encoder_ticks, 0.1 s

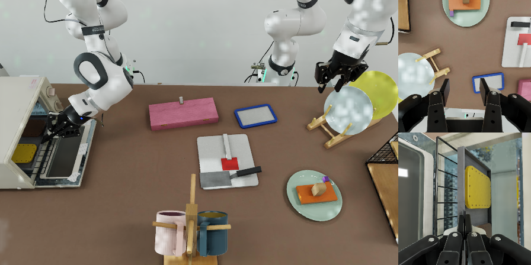R joints 34 -2 -24 -143 -83 118 60, 512 -507 122, 38 -80 -47, 1 -50 87, 4. L joints -1 -18 -6 -115 -2 99 -7, 472 385 318, 0 0 -100, 8 -100 0, 50. Camera 1059 -28 894, -59 3 -81, 2 100 3
2433,2031,1776,419,1106,3392,2730,4,2040,1848,1981,742,2022,3174,1971,50

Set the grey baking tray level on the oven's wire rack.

2418,2002,1761,389,1078,3421,2742,0,2040,1848,1981,742,2022,3174,1971,50
